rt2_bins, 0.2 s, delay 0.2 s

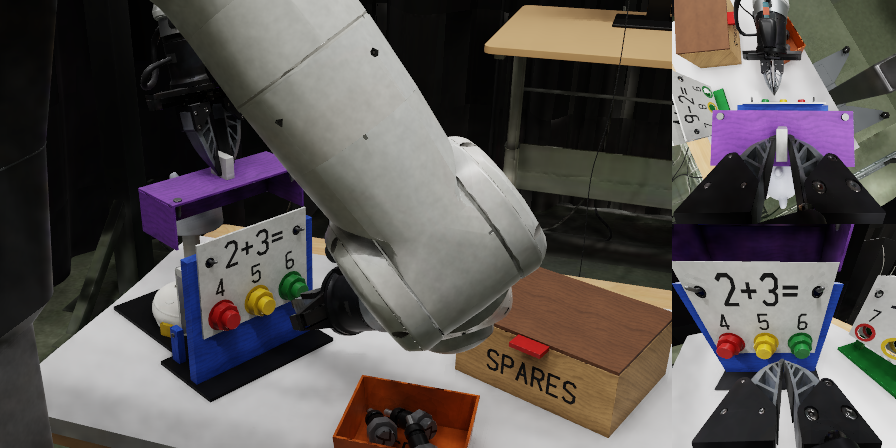R 390 -129 91, 42 80 -42, 89 -46 0, 0. L 419 -13 257, -12 -23 -97, -88 47 0, 12. Camera -434 -465 611, 86 30 -42, 33 -94 0

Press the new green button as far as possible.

0 135 127 129 128 128 128 255 128 128 128 128 128 128 255
